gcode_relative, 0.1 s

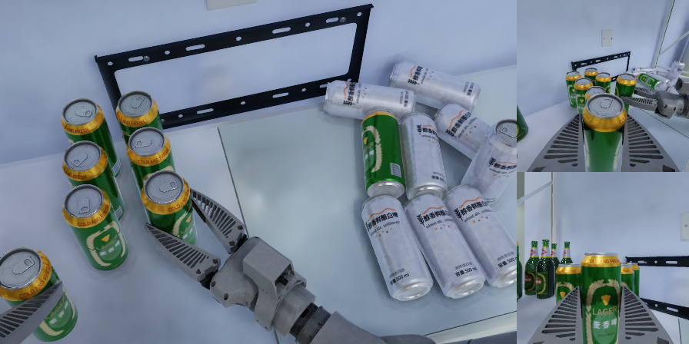R 432 203 121, 55 83 8, 83 -56 2, 69. L 283 345 186, 86 -32 -40, -34 -94 2, 70. Camera 24 36 826, 57 6 -82, 10 -100 0

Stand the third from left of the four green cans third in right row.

T1 G91 G1 X1.4 Y3.5 Z-1.2 A0.0 B0.0 C0.0 S57.9
T2 G91 G1 X0.0 Y0.0 Z0.0 A0.0 B0.0 C0.0 S29.6
